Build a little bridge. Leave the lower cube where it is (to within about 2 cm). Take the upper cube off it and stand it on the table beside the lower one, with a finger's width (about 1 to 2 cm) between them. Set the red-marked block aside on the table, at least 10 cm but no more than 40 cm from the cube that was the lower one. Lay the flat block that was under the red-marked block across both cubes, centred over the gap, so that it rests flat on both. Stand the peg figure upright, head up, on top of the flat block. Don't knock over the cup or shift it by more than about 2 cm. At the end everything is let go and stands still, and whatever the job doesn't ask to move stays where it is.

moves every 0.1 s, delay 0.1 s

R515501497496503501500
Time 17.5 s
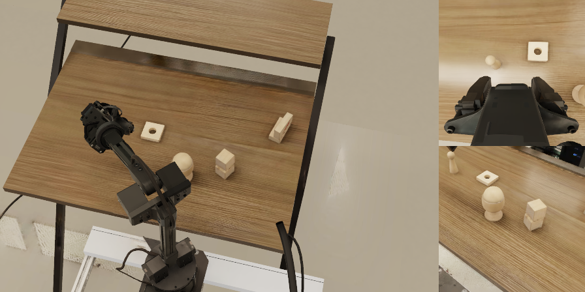C556 R453762439504586550402493521051

R533505494491508502500
R543503495491511503500
R535503496493509502500
R534504495493509502500
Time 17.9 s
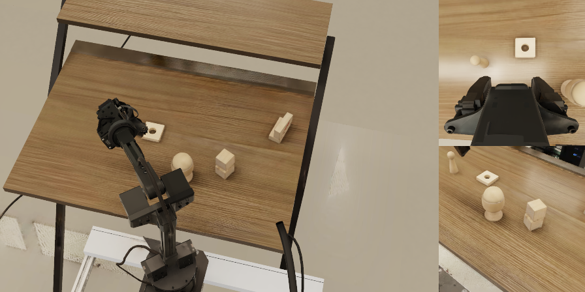C556 R463762438504590543404491528051

R537507493491510502500
R544508492489511502500
R532505494492509502500
R533506493492510502500
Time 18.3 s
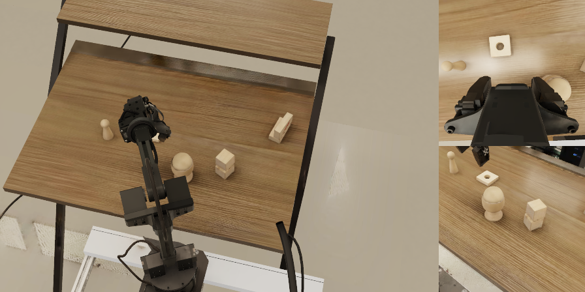C556 R475764436506594533408492538051

R536508492491509503500
R543510491489511503500
R532508492492509503500
R531509493491509503500
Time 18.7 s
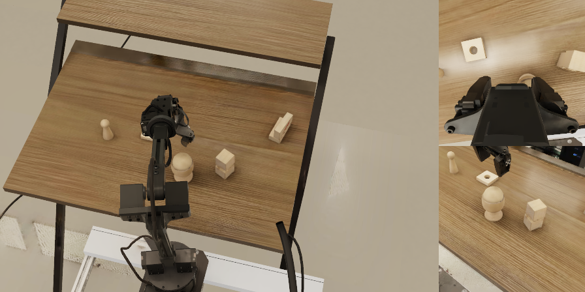C556 R486766434505597525411493545051

R535511492490509504500
R539513492489511504500
R530509494492509503500
R524509494492508503500
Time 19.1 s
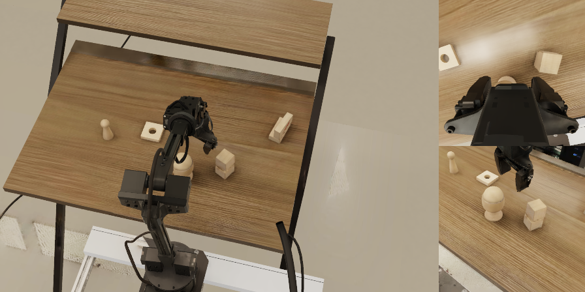C556 R499769432504599513417496555051

R522509494493507503500
R521510494493506503500
R517508494494505503500
R513507495495504503500
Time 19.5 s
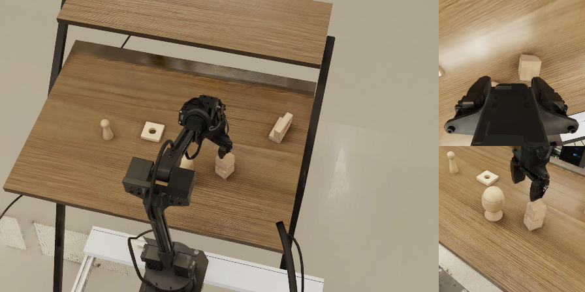C556 R506772430503600506420499560051

R511506496496504503500
R510506496496504502500
R510505496496504502500
R509506496496503502500
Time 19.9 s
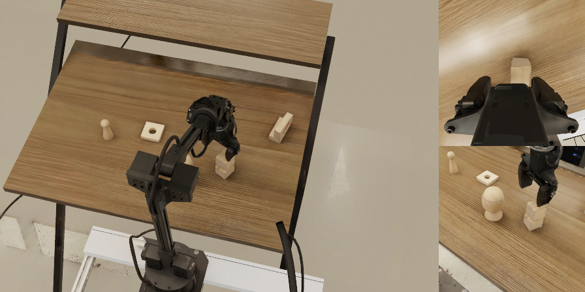C556 R509773430502600504422499563051

R509505496496503502500
R507504496497502502500
R504503496498501502500
R503503497
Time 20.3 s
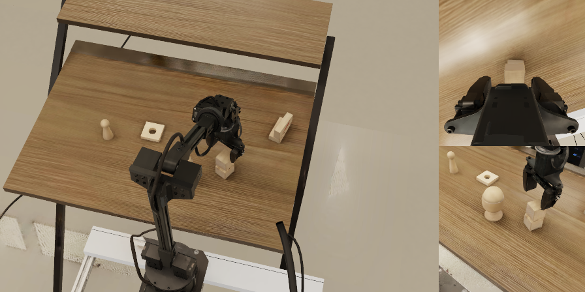C556 R511773430501600502423500563051

R502502498
R502503497498502502500
R502503497498502501500
R501502498
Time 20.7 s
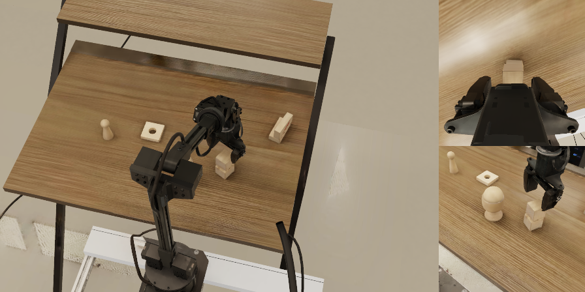C556 R512774429501600501423500564051

hold
hold
hold
hold
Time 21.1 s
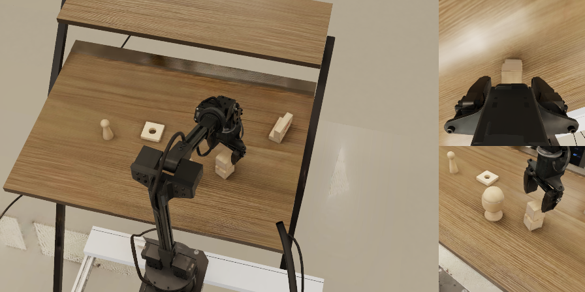C556 R512774429500600500423500564051

R499509500
R497516499
R496518499499499501500
R496515498
R497513498
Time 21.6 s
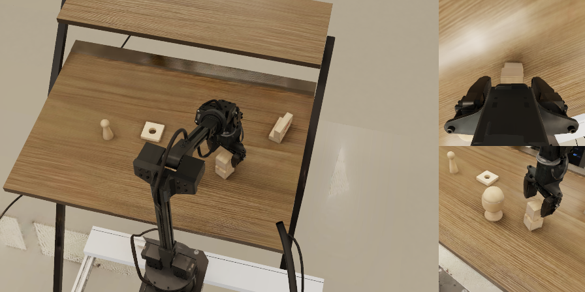C556 R512779429500600500423500564051

R497511498
R498510499
R498508499
R498505499500500500460
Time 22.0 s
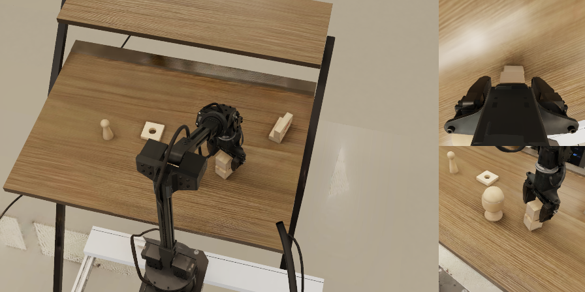C556 R512782429500600500424500565051

R498504499500500500460
R499501499500500500462
R501498500501501500471
R501498500501501500471
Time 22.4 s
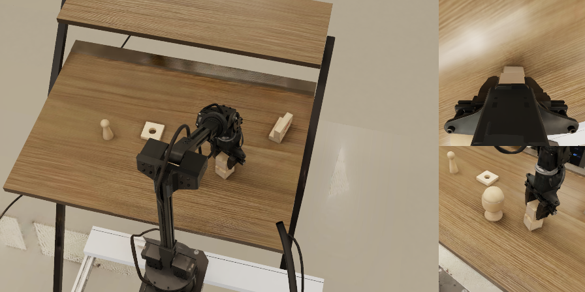C556 R512782429500600500424500565029

R499500500500500500471
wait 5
R501482501
R502464502
R506467507
R508478510503501498490
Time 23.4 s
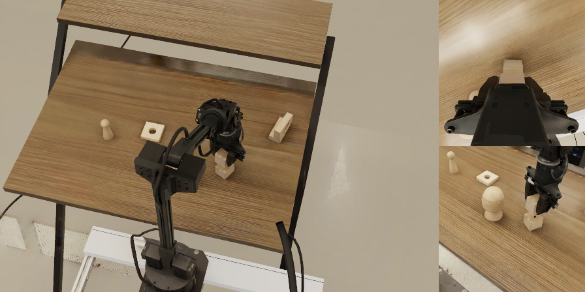C556 R512775430499600499423500564029

R510491509
R512496509
R512502509
R511508508500501500490
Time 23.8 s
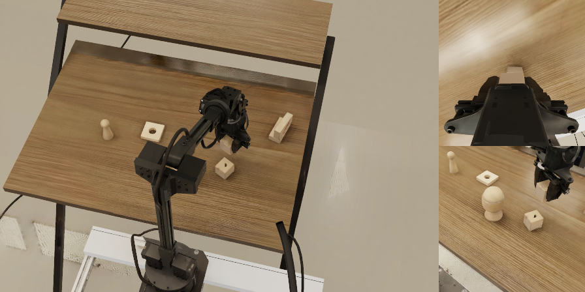C556 R515772433500600501425500566029

R509520507500501500490
R509525507
R506526504499501500490
R504517501
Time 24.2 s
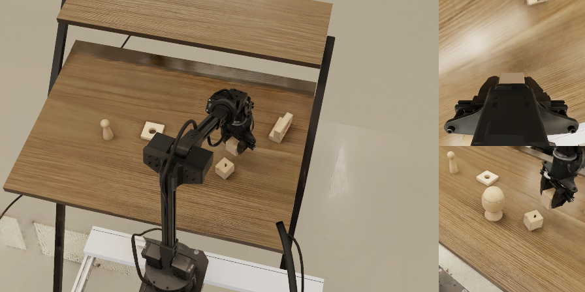C556 R518780436500600501425500567029

R503514500
R502513500
R501514498
R501513498
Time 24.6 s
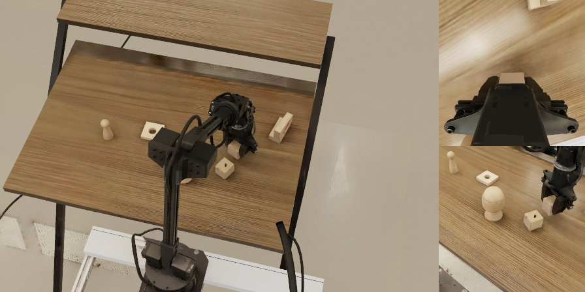C556 R519784437501600501426500567029

R501511499
R501507499
R501507498
R501508499
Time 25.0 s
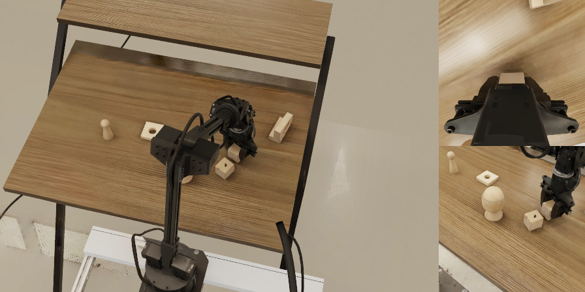C556 R519787437501600501426500567029

R500510498
R501507498
R500503498
hold
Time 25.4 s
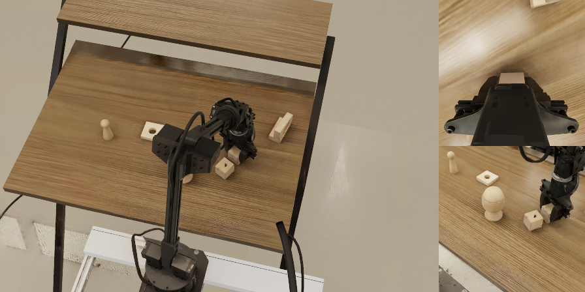C556 R519789437501600500426500567029

R501502499
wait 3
R500501499499501501517
R500501500499501501517
R500500500500500500515
hold
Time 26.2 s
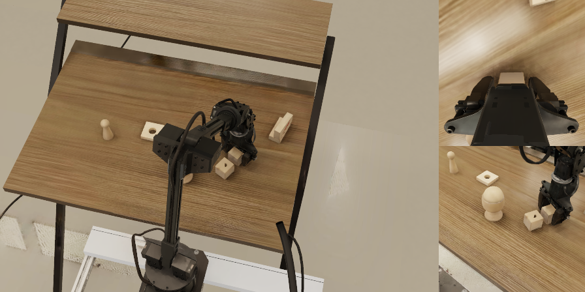C556 R519790437500600500426500567044

hold
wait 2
R500483500
R500466500
R504469503501499499492
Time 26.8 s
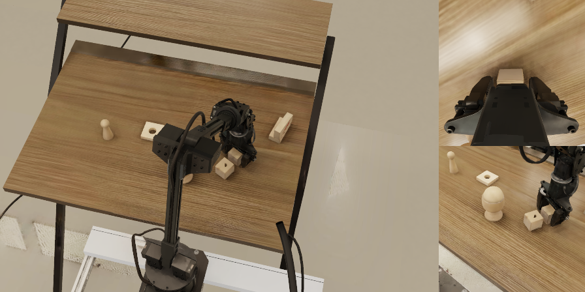C556 R518788435499600497426501567045

R508478507503498498492
R516488510501497499494
R525490515501496499500
R532495518501495500500
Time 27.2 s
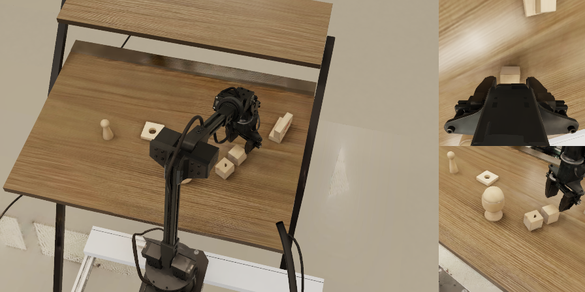C556 R523778440500600501423499564037

R532502516499495500500
R529503514499497500500
R518503508
R514503506499498500500
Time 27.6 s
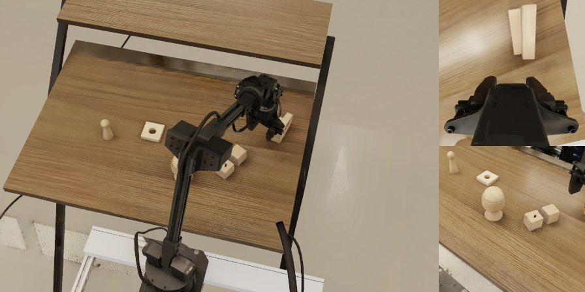C556 R533778445500600501420500560037

R514502507499497500500
R514501508500497500500
R512502506
R510502505
